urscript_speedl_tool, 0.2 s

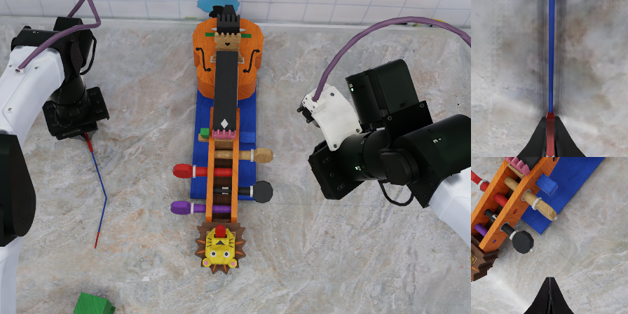R 127 637 328, -38 85 36, 78 9 62, 0. L -259 828 479, -1 100 1, 93 1 38, 5. Camera 841, 2 88 47, 100 -2 0

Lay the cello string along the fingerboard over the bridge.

speedl(in_tool([0.000, 0.000, 0.000, 0.00, 0.00, 0.00]), a=5) # right
rq_move(255) # right
speedl(in_tool([-0.030, -0.022, -0.093, 0.08, -0.14, 0.00]), a=5) # left
rq_move(255) # left
